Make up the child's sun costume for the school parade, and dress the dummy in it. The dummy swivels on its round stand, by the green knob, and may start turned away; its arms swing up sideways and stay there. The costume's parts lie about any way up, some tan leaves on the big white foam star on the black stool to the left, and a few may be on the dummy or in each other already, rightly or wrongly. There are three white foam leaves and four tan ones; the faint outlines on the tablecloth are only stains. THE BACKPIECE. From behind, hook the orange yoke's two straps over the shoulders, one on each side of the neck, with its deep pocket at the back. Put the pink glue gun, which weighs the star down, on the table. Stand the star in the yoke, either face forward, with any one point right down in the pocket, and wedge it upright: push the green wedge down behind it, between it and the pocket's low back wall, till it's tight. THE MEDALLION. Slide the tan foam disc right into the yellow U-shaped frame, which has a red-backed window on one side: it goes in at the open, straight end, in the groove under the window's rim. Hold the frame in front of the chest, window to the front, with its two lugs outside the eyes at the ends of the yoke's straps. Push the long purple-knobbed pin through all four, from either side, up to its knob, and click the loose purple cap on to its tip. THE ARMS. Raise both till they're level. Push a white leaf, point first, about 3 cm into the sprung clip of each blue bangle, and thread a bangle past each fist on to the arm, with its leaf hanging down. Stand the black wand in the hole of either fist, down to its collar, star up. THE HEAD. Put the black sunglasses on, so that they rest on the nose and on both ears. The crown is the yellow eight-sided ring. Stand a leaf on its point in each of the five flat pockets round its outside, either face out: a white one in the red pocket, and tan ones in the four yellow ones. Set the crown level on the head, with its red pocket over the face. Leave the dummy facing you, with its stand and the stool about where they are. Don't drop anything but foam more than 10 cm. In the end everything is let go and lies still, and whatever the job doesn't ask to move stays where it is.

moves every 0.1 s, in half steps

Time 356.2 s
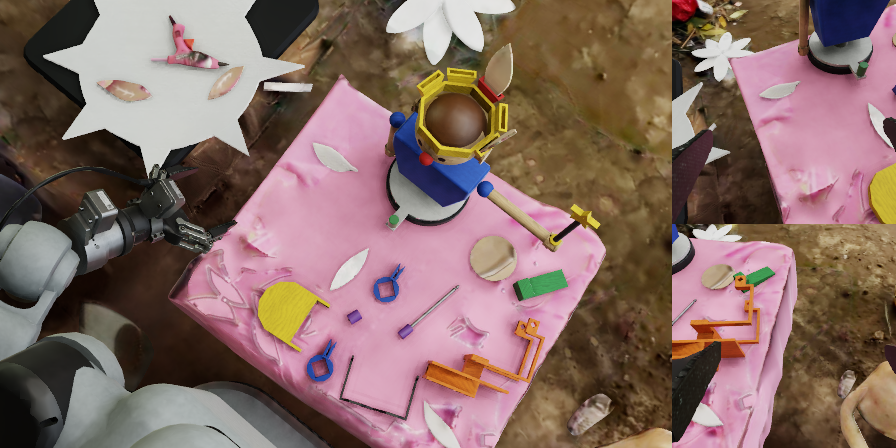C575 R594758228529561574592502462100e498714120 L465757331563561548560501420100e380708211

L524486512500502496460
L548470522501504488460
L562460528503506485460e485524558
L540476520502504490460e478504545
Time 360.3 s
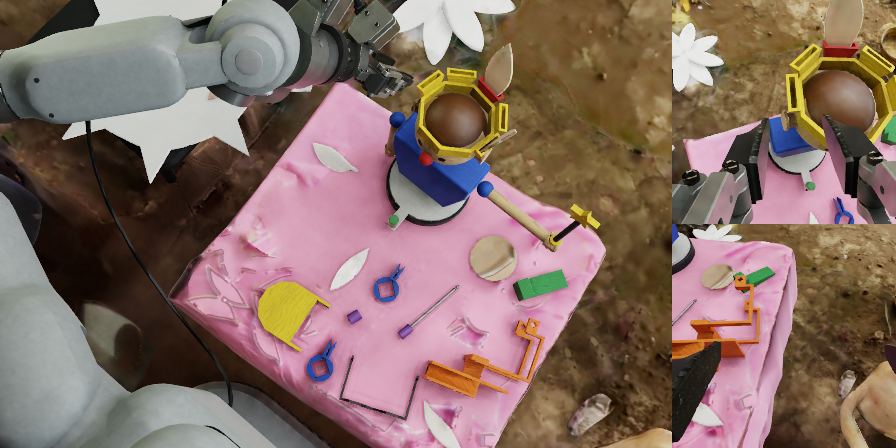C575 R594758228529561574592502462100e498714120 L530718362555578529564484425034e398668326

L528544515
L528544515
L527544513e525496514
L526546511e525492514
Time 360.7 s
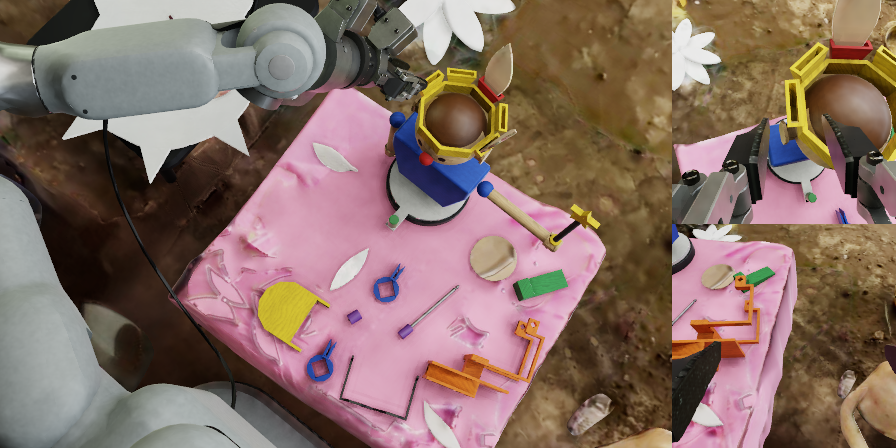C575 R594758228529561574592502462100e498714120 L536726365554579529564484425034e404669330

L524542515
L524540515
L522536511
L520534508
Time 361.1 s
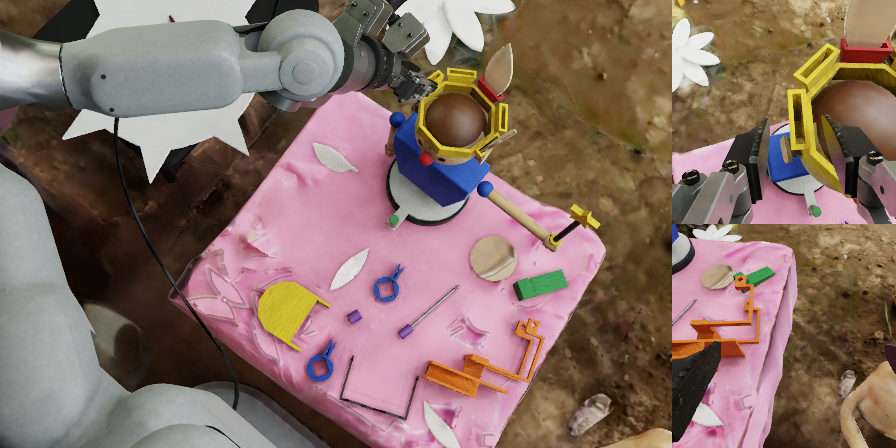C575 R594758228529561574592502462100e498714120 L541734368554579529564484425034e409670332

L512520505499500498467e513490507
L503508501499500498466e504486503
L497500504500500500477
L499498503500500500488
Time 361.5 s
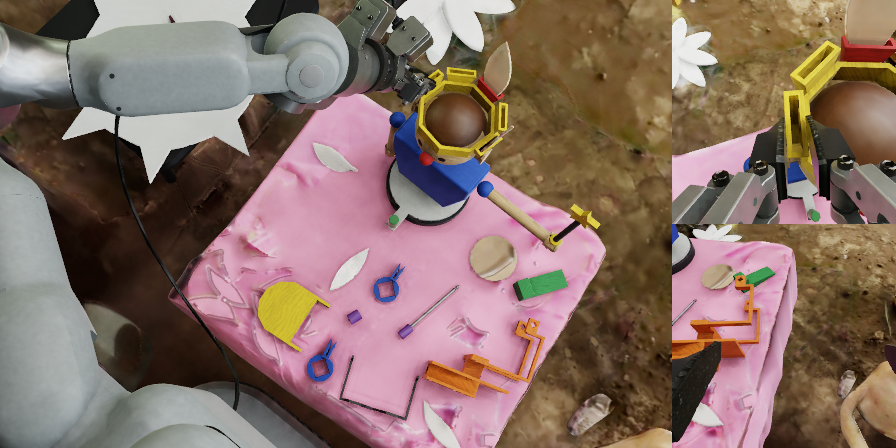C575 R594758228529561574592502462100e498714120 L542736368554579529564483425013e410668333

L499500503500500500488
L499500503500500500488
L499484503
L499468503
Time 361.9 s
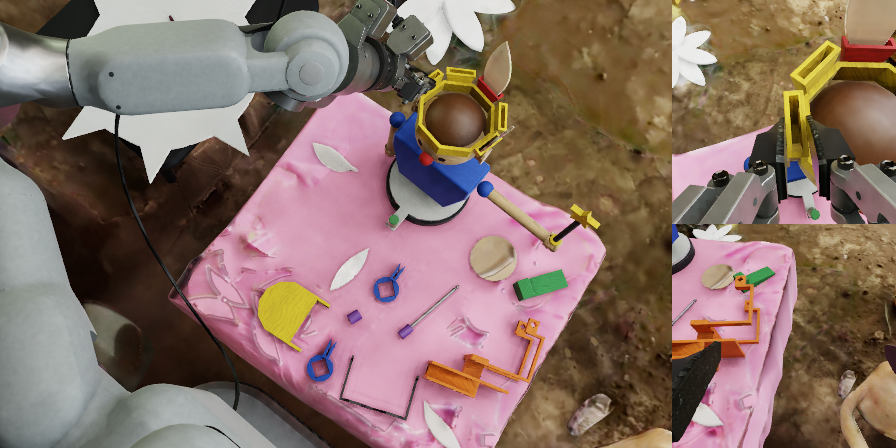C575 R594758228529561574592502462100e498714120 L542735368554580528564483425013e410668333

L501456502
L502452504
L502452504e500468500
L502452504e500464500
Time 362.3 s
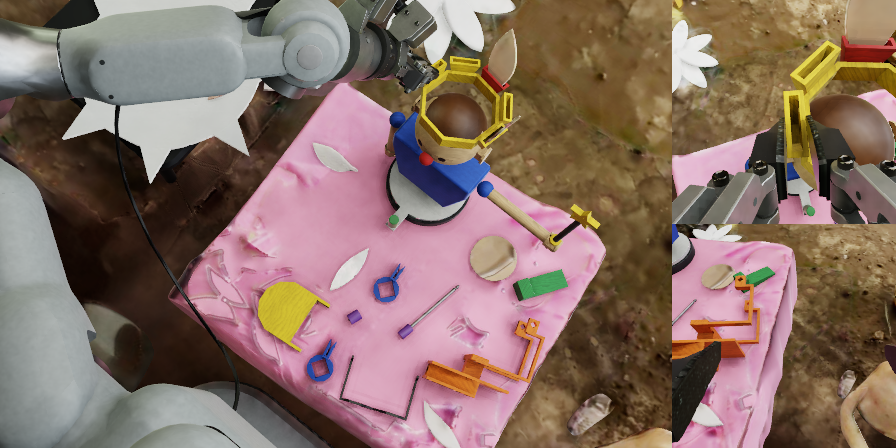C575 R594758228529561574592502462100e498714120 L542726368554579528564483425013e410664333

L501470502
L499488503
L497500499
hold
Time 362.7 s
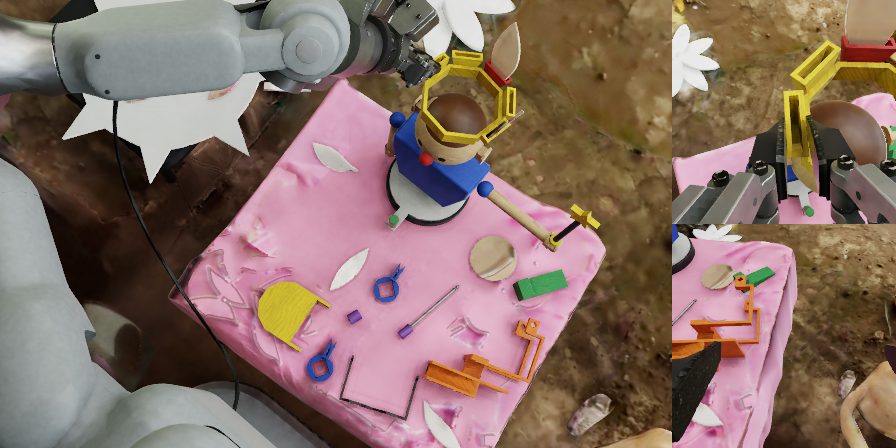C575 R594758228529561574592502462100e498714120 L542724368554579529564484425013e408662332

hold
L463474485503500489490
L426450471508502476490
L420474467510508477490
L433512463510516486490
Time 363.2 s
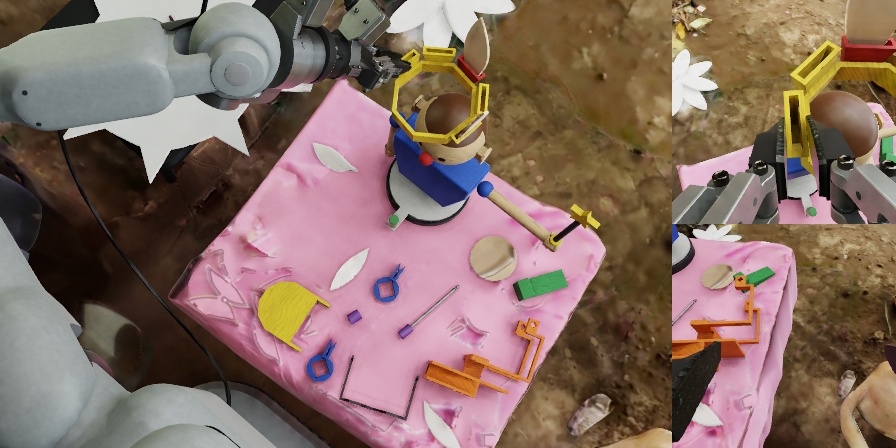C575 R594758228529561574592502462100e498714120 L530718365565569531559481421013e391663322

L439534462508518489490
L444548471507518492490
L451560476507520496490
L454566477506520499490
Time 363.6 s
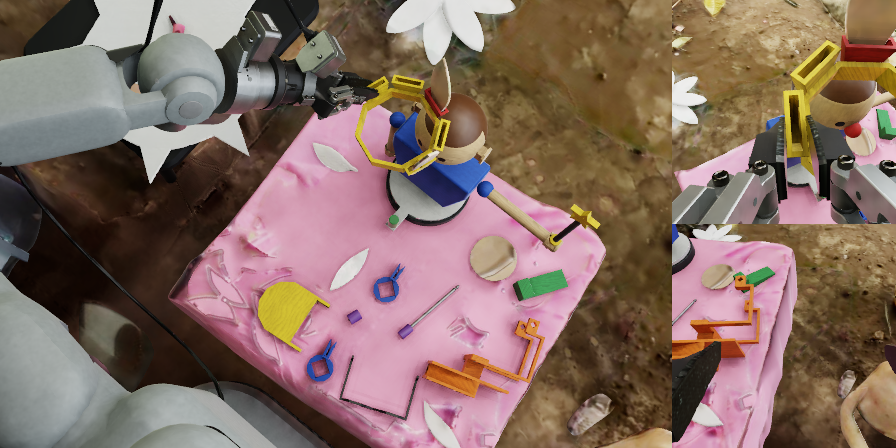C575 R594758228529561574592502462100e498714120 L521725360572564527547483413013e380664312

L468546487504512498490
L471548492501512502490
L472556490503520501490
L461572491504520503490
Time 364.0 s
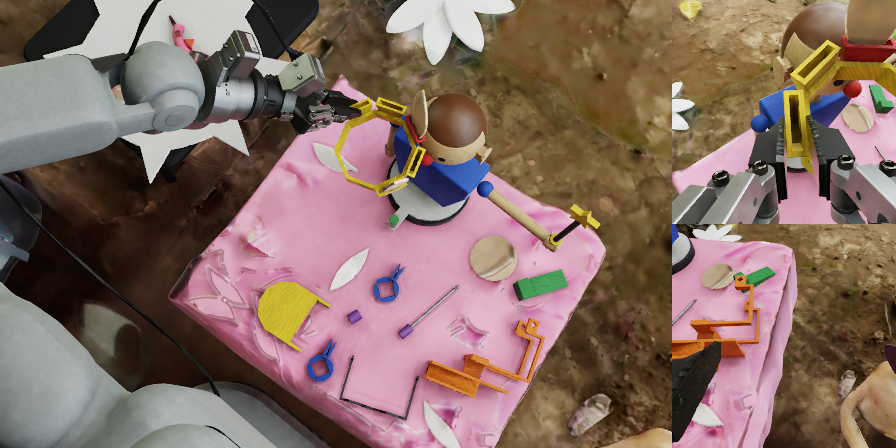C575 R594758228529561574592502462100e498714120 L515737356576563518533487407013e377664308

L470552495502512504490
L477552494500512504490
L476558492501518502490
L468576490502522504490
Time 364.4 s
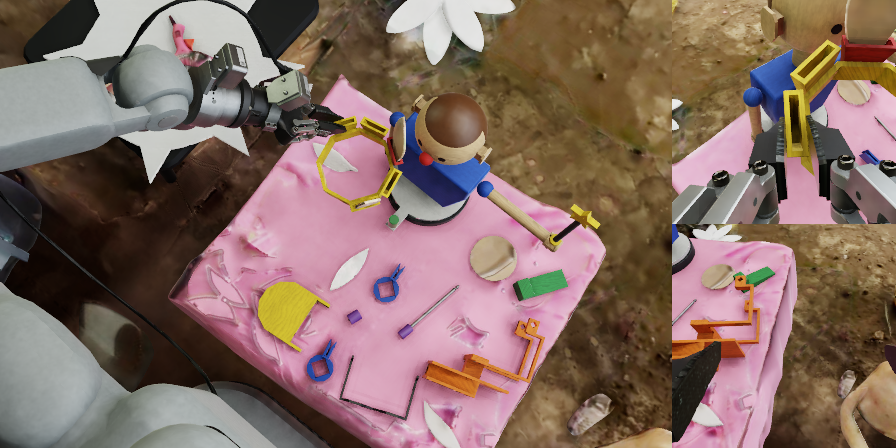C575 R594758228529561574592502462100e498714120 L510748354576564510522489403013e377665309

L478552496502514504490
L481552494500512504490
L481558490500518504490
L472576490499520507490
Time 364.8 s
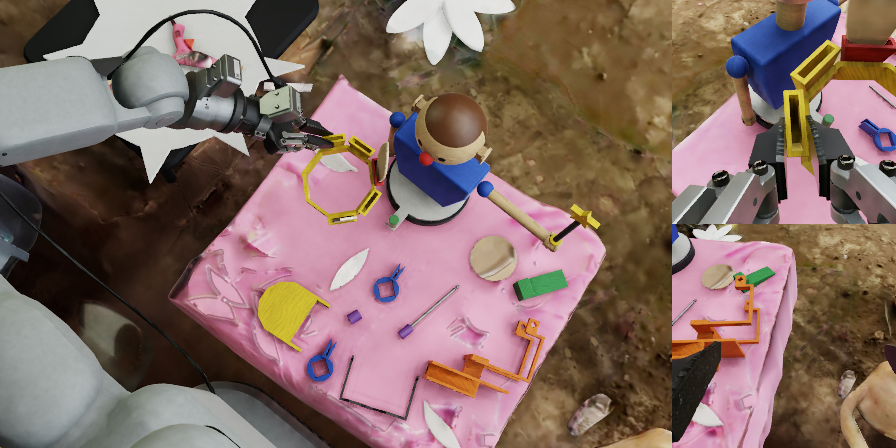C575 R594758228529561574592502462100e498714120 L506759352575566502510490401013e379666311

L480552497500514504490
L485552497498512505490
L483562493498516505490
L477578491497520506490e528532524
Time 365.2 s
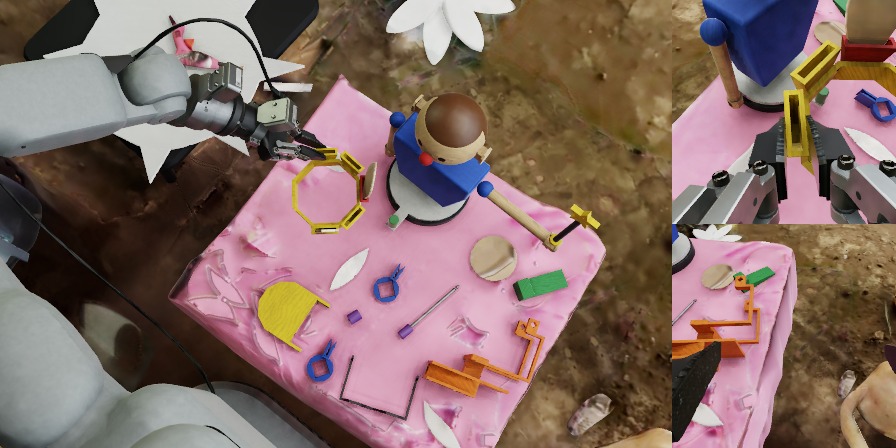C575 R594758228529561574592502462100e498714120 L503770351573568493499490400013e384668316

L482554496498512505490e515528512
L487550500498510505490
L488558495498516505490
L484574495497520506490
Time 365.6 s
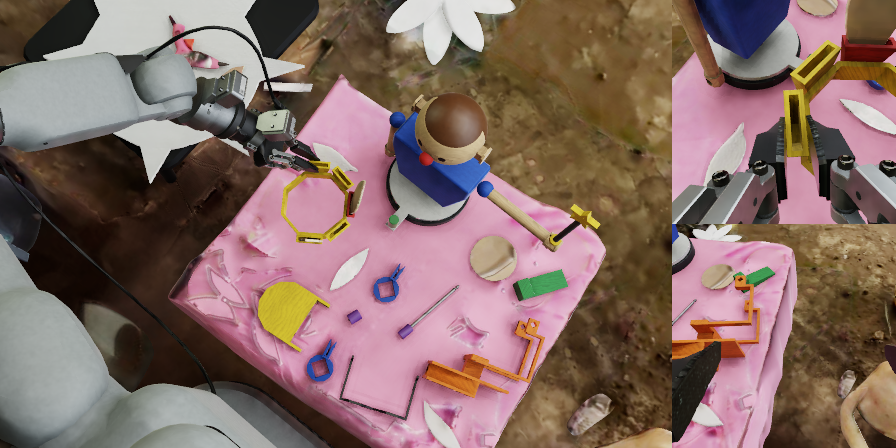C575 R594758228529561574592502462100e498714120 L500779350570570486491489401013e388673319

L483552498498512505490
L482554500498510505490
L483562493498516505490
L479574491497518508490
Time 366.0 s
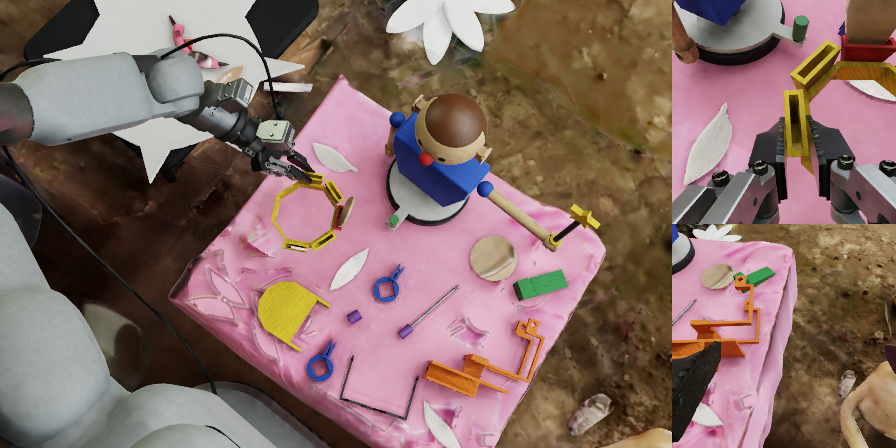C575 R594758228529561574592502462100e498714120 L497793348565573476479487403013e395678323

L484552495498512505490
L486544498498510505490e521532505
L487540498497510504490e520532503
L495536498499508503490
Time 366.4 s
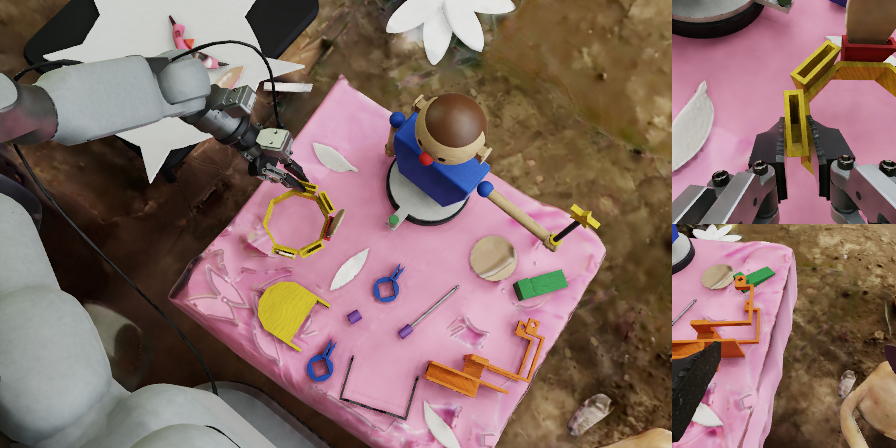C575 R594758228529561574592502462100e498714120 L495801347561574471473485405013e400684325

L493530499499506503490
L494524497499506503490
L494522497
L495516496498504501490
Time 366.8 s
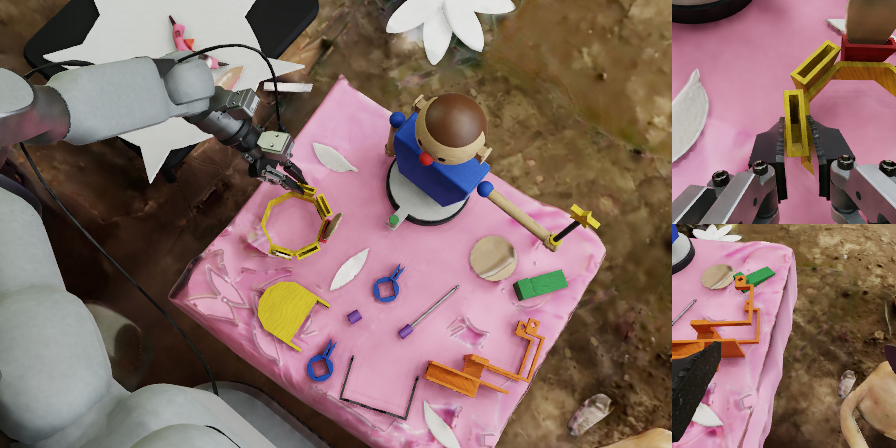C575 R594758228529561574592502462100e498714120 L494806348558575469469485406013e403687326

L495514496498506501490
L494516497
L495516496499504503490
L495516494
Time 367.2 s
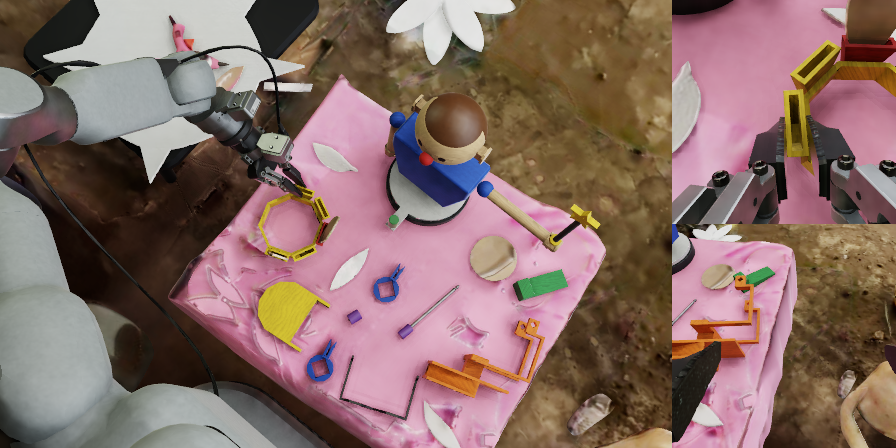C575 R594758228529561574592502462100e498714120 L493808347557575467467484407013e405688327

L498508496
L496504497
L498502496
L498502496
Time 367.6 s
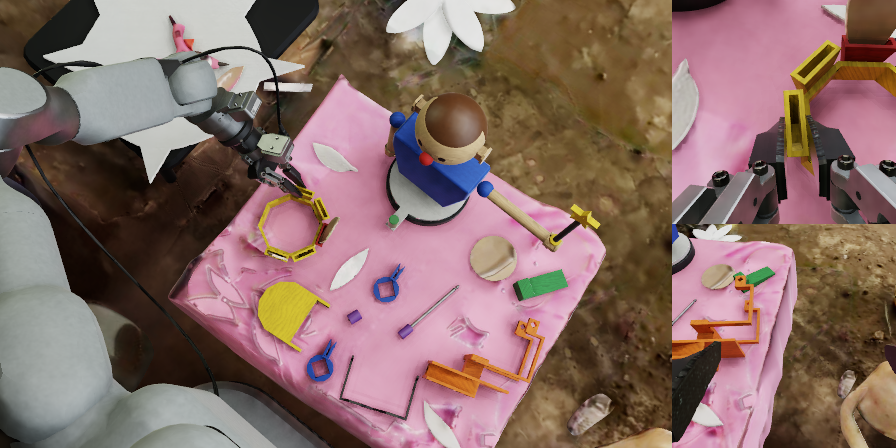C575 R594758228529561574592502462100e498714120 L493809347556576467467484407013e406688327

hold
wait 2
L500506500
L500510500
L499514498
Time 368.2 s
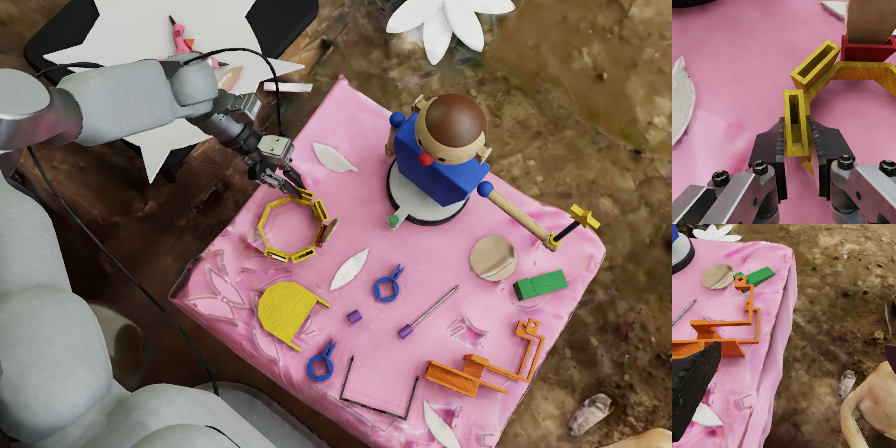C575 R594758228529561574592502462100e498714120 L493810347556575466466484407013e406689327

L500508500
L500508500
L501510502
L501508502
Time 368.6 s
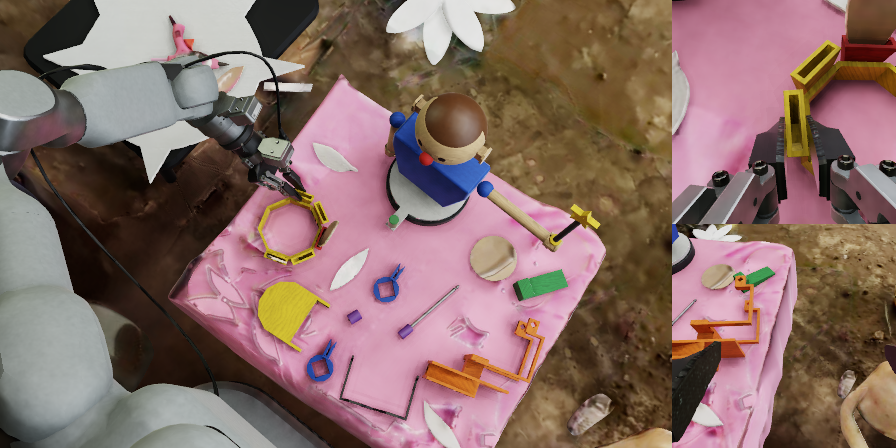C575 R594758228529561574592502462100e498714120 L492812347556575466466484407013e407690327

L502508504
L500500500
hold
hold
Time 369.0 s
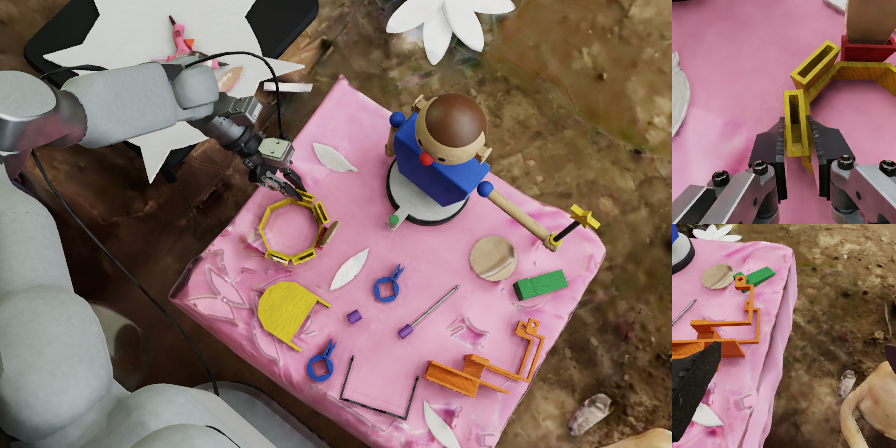C575 R594758228529561574592502462100e498714120 L493812346556575466466484407013e407690327

hold
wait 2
R483502524509494504500 L499498503500500500514
R465506550517490507500 L498500501500500500514
R458510562521488509500e526500489 L498500501500500500512
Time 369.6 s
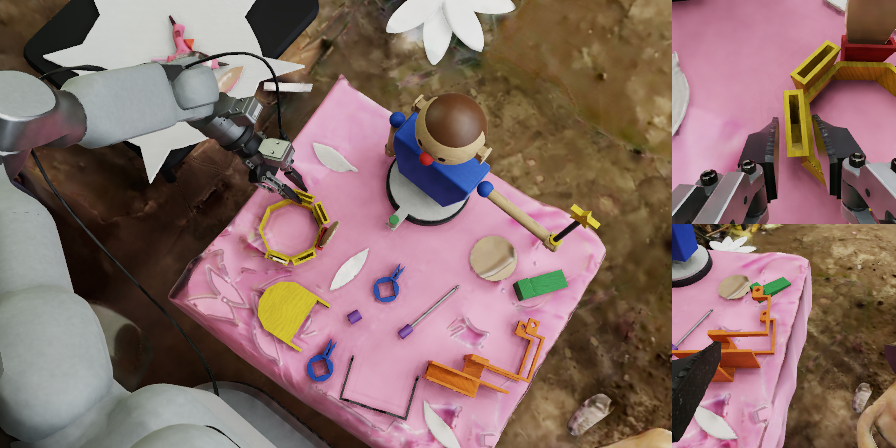C575 R590758234524555580594507466100e499715120 L493812346556575466466484407023e407690327

R456512563520486512500e536496483 L494488505
R454518558517484511500 L489476508
R456514559519486510500 L488470511
R475508538512492505500 L496480505
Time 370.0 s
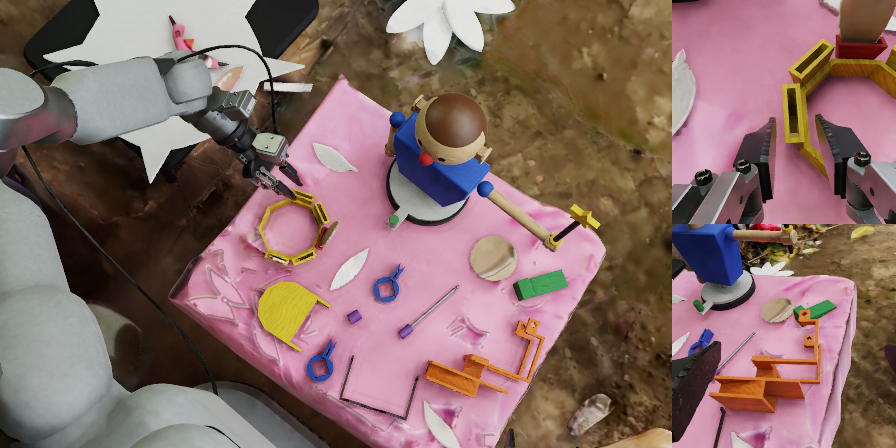C575 R582760246513546588596517477100e505717120 L490809348556576466467483407025e404688326

R475510538509492504500e529506496 L497470499
R466512552514486506500e540512499 L497456495503502501500
R455518562517482507500 L496444497505502502500
R476514535510490506500 L505462497
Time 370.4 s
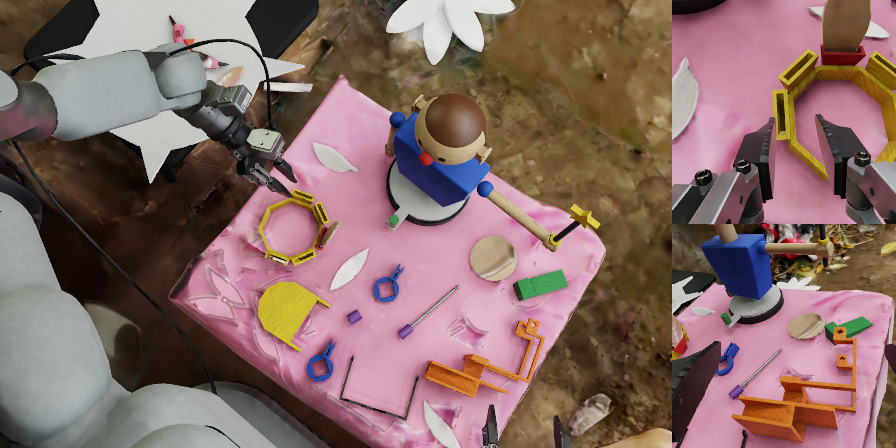C575 R575762255503538593597522487100e511721121 L488802347554577467466484407025e400683325

R474514536509490504500 L521476475505500502537
R467516549511484503500 L532484454510500506537
R457522561513480504500 L544478437510502506527
R476514537508488503500 L531484455505502502509e484498490
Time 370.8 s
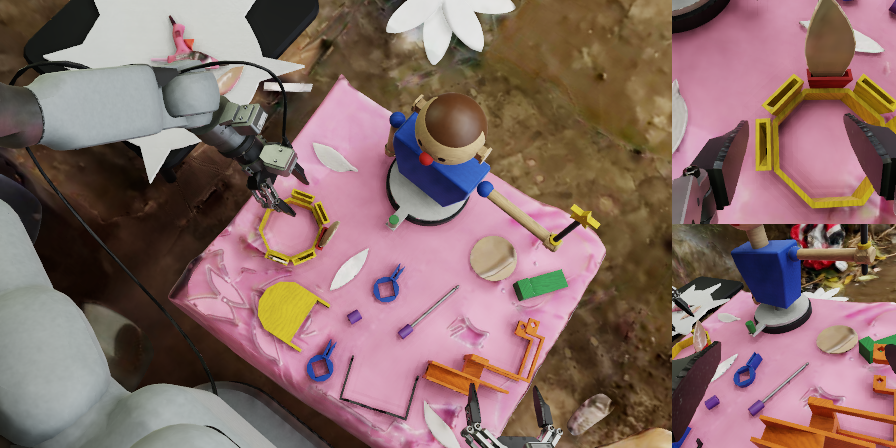C575 R569764263494531595597525498100e515726125 L492799341551582473468489406060e396679324

R476518537508488503500 L529484456505502502500e486502490
R467520549510482502500 L530486453510500506500
R461526559511478503500 L543478435510502506500
R476516537507486501500 L531482455505504502500
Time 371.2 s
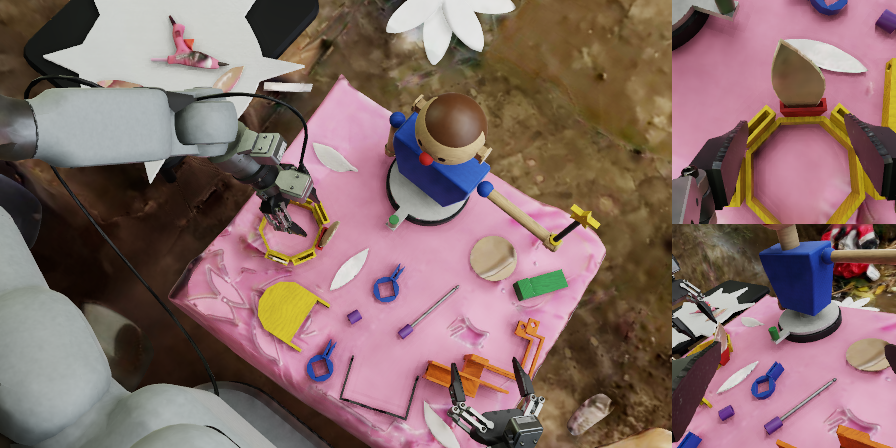C575 R562767273482524595596526512100e522732132 L498797330547586477467493406061e394679322

R478520536506486499500 L516486483
R466524547508482498500 L505494504
R461528559508478498500 L505496504
R476518537504486500500 L504496503
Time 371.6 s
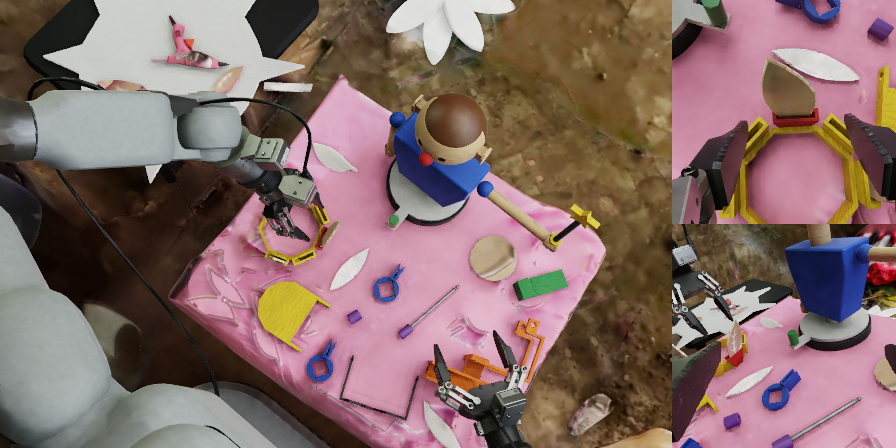C575 R556771281471519594594524524100e528737138 L499797329547585477467493406061e394679322

R479518538504486500500 L504496503
R468526546505480497500 L504496503
R463530558506476495500 L504496503
R479520538505486497500 L504496503
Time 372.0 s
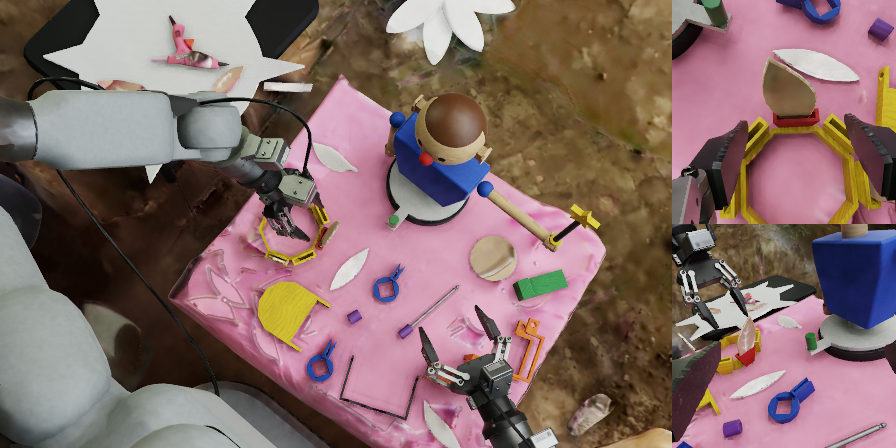C575 R550776290459516590590520538100e536743149 L499796329547585477467493406061e394679322

R479520538504488498500 L504498503
R468530546504482495500
R461530559505476493500
R476520537503486496500
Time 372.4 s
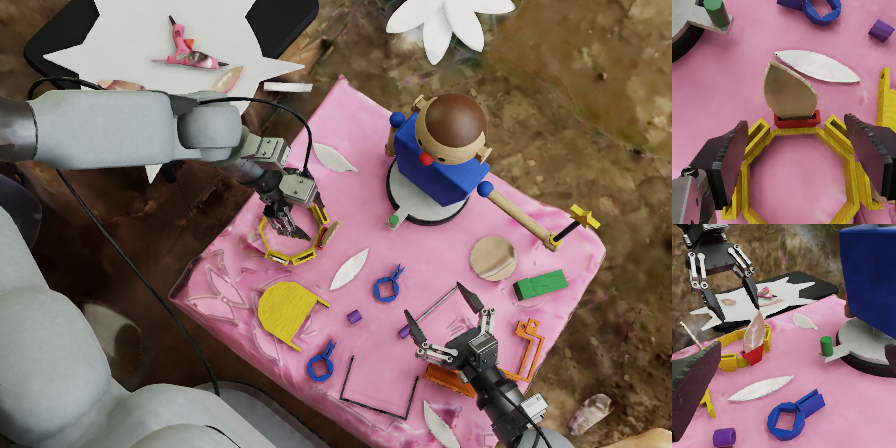C575 R544781299449515584586516549100e541746161 L499796329547585478467494406061e394679322

R478522536502486495500
R469532543501480493500
R463532558503478492500
R479522538502488495500
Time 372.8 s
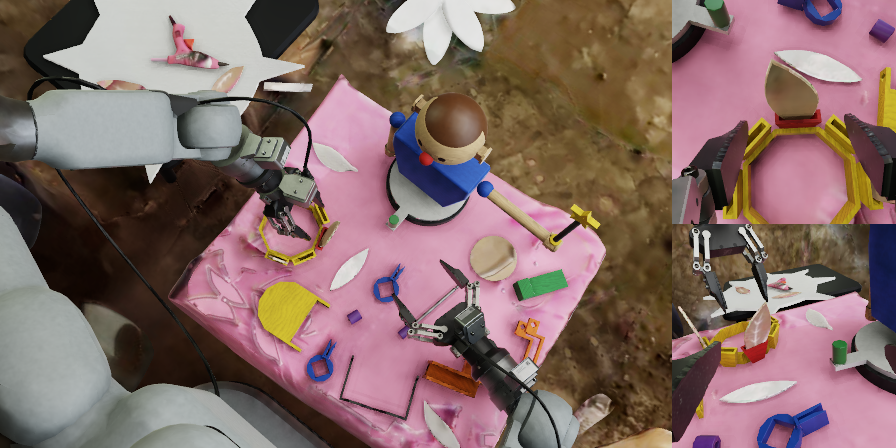C575 R539785306440517578580511559100e546748171 L499796329547585478467494406061e394679322

R477526534501486493500e534498548
R470536543501480488500e543494565
R468536551501478488500
R479524533501486493500
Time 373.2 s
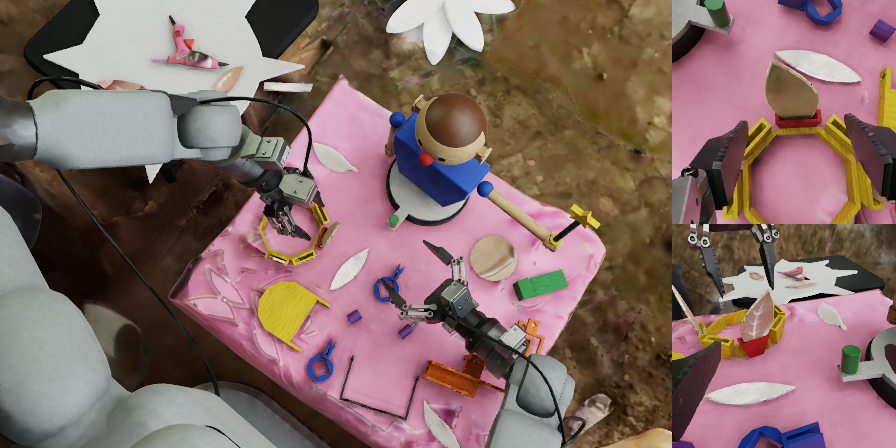C575 R533791315432520570572505569100e553747185 L499796330547585478467494406061e394679322

R483522527499490494500
R483524524499490494500
R481516528500490496500e528488542
R486514521500492496500e531486533
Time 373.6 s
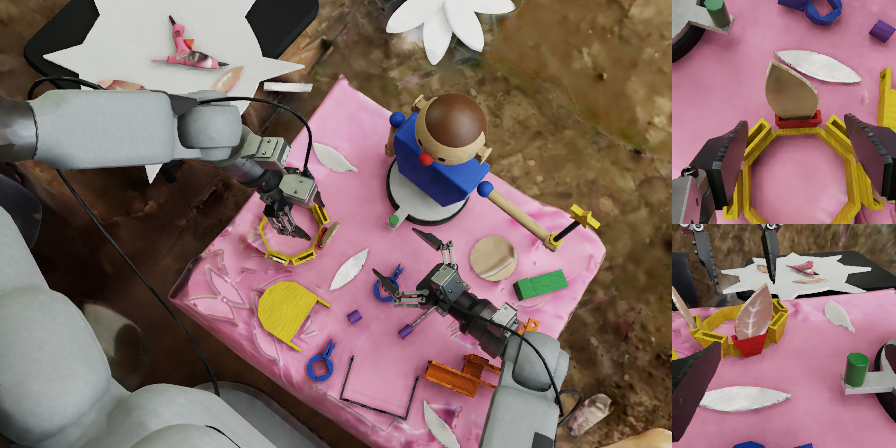C575 R529795320428523566568502574100e555746193 L499796329547585478467494406061e394679322

R490518512499492494500
R494514510500494496500
R492508511
R492506511499496498500
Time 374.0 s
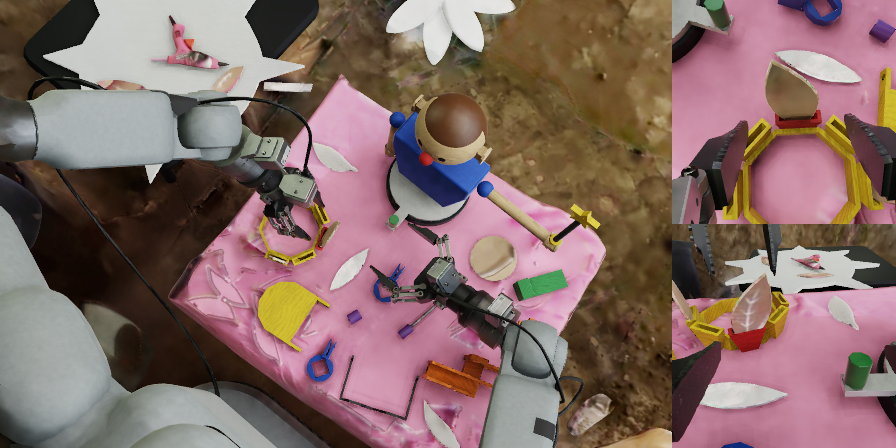C575 R528797322426525563565501576100e558745197 L499796329547585478467494406061e394679322

R493508508e521488518
R494506510501496497500e523488518
R496512505500494496500
R497508504
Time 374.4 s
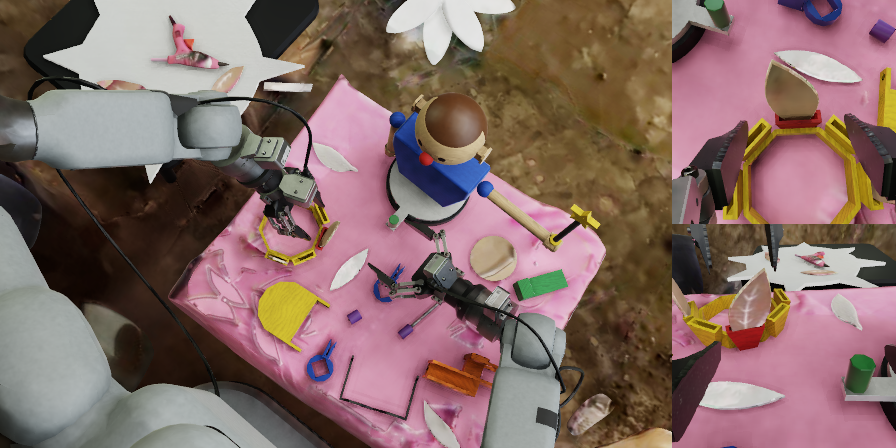C575 R527798323425525561563500577100e560743200 L499796329547585478467494406061e394679322

R497502504
hold
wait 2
L508514498488496504500
L514530497478494505500
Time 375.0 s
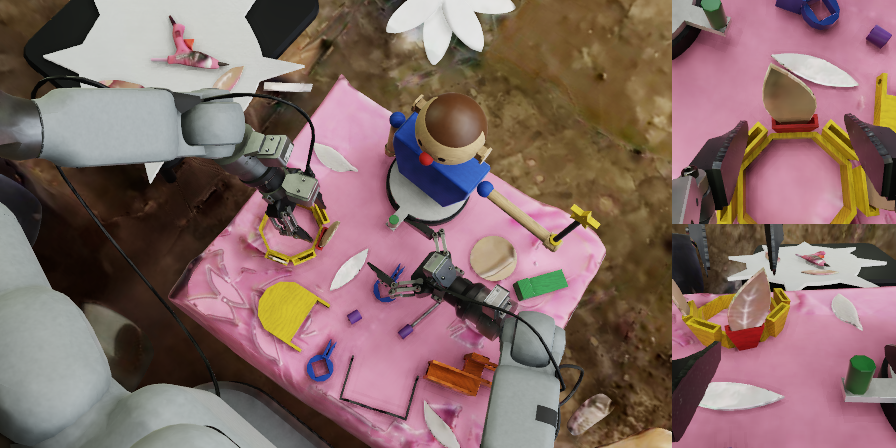C575 R526799324425526561563500578100e560743200 L501797329547584473468488406061e396681323

L516538501480496506500
L510540502487496505500
L511536494493498504500
L506532490
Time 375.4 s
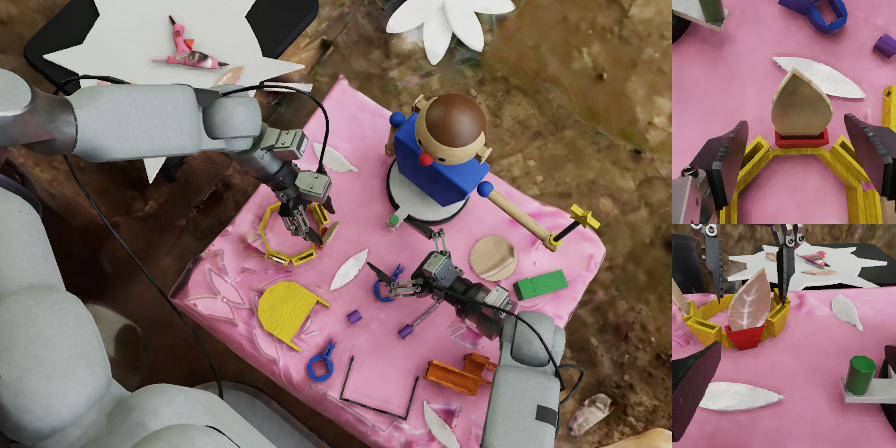C575 R526799324425526561563500578100e560743201 L504803329546583467470480407061e403685326

L503520492498500501460
L497510495498500501460
L495506498501500502460
L495504498501500502461
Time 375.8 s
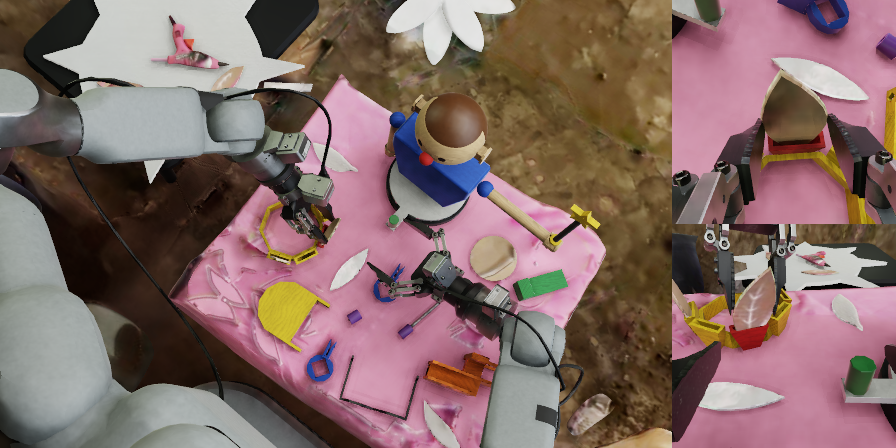C575 R526799324425526561563500578100e560743201 L505805328546583467470479407040e404687327

L494504497501500502461
L494504497500500500461
L496490497
L498476496
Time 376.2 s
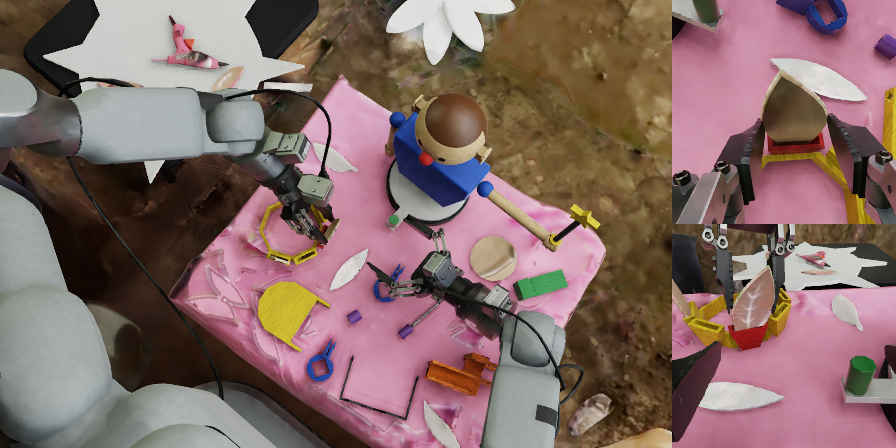C575 R526799324425526561563500578100e560743201 L505804327545583467470479407040e403686327

L503464496
L507458496
L505460497
L505460497e482494491
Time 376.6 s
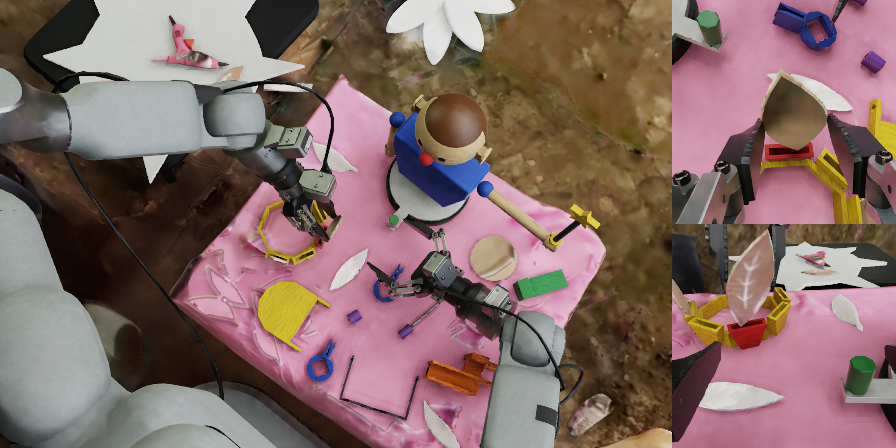C575 R526799324425526561563500578100e560743201 L506797327545583467470479407040e401683326

L503476496e487500493
L501490497
L495502496
L495502498
L495502498
L495502498
L495502498
L495502498
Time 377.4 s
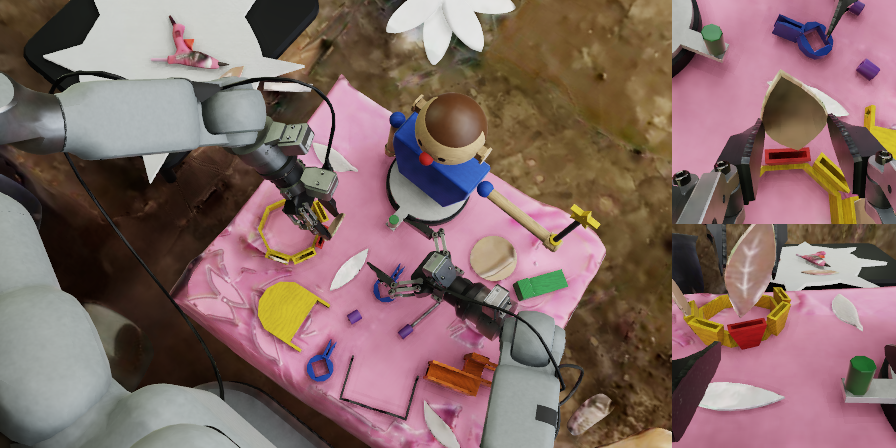C575 R526799324425526561563500578100e560743201 L507794327546583467470480407040e399683325

L497502499
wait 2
L497482508504486500490
L496464518509472500490
L497458520512466496490
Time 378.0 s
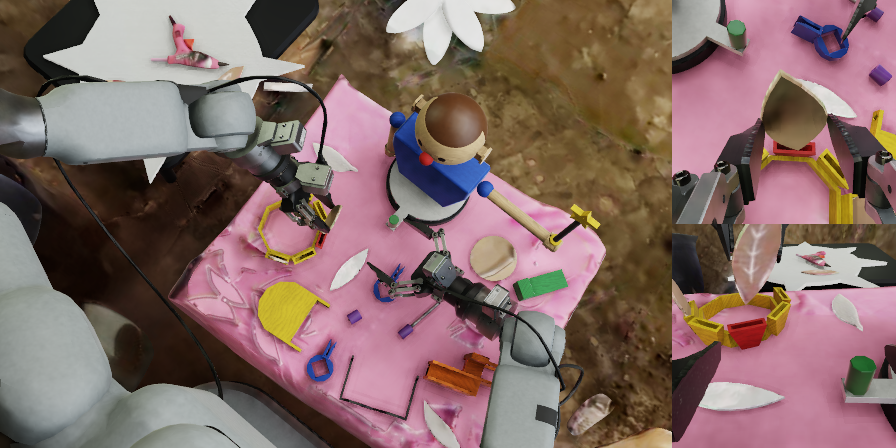C575 R526799324425526561563500578100e560743201 L506790330550584477483484403040e395680323

L501464515512468496490
L498478513512468496490
L499484516512468496490
L496496513510468497490
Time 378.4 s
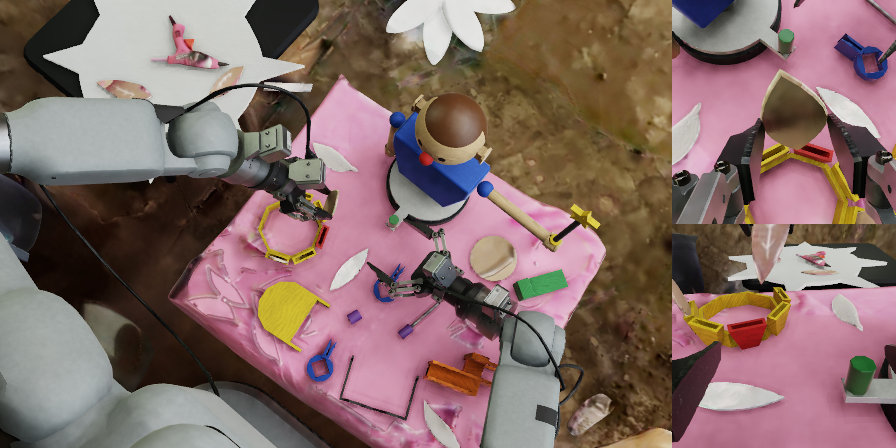C575 R526799324425526561563500578100e560743201 L505787335555584498507493401040e388677318

L497504515512468496490
L496516513512470496490
L496522509508472498490
L497520504504480500490
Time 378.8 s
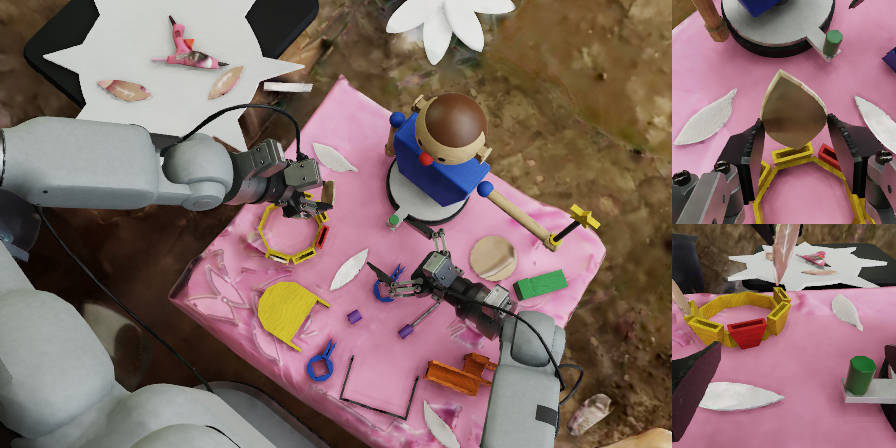C575 R526799324425526561563500578100e560743201 L504789340555582516528500404040e386678317

L501518497504488498490
L501516502504490498490
L497518499502490499490
L500514500502492499490
